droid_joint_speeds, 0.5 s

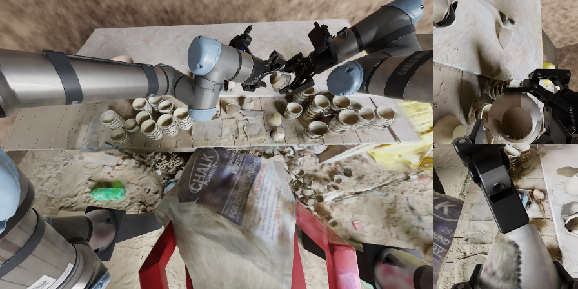R joints -61 -119 -94 -35 134 300, 588 -126 178, -10 74 -67, 99 13 0, 75. L joints -120 -123 -94 1 68 -60, 579 -95 217, 46 -70 -55, 7 -58 81, 72. Camera 138 39 584, 40 10 -91, 11 -99 -6

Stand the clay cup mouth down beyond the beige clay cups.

[0.00, 0.00, 0.00, 0.00, 0.00, 0.00, 0.60, -0.01, -0.03, 0.03, 0.00, 0.01, -0.01, 0.18]
